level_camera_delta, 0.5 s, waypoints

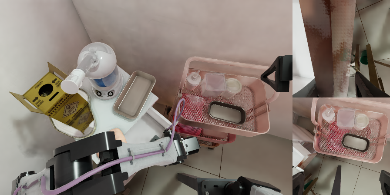R 317 303 182, -1 90 44, 100 1 -1, 90. L 24 678 53, -19 98 11, 74 22 -64, 35. Camera 812, -2 92 40, 100 2 0

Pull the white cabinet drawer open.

R510531511495519508500 L566492451471501463492
